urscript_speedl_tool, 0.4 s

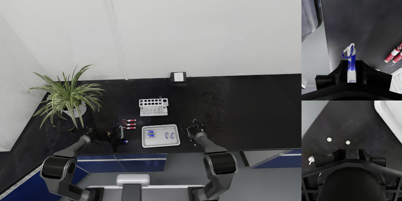R 253 882 394, 17 95 27, -73 -6 68, 24. L -208 855 355, 53 84 14, -18 -5 98, 12. Camera 921, -2 77 63, 100 3 0

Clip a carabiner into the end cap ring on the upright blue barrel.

speedl(in_tool([0.000, 0.000, 0.000, 0.00, 0.00, 0.00]), a=5) # right
rq_move(186) # right
speedl(in_tool([0.000, 0.000, -0.001, 0.02, -0.01, -0.02]), a=5) # left
rq_move(255) # left
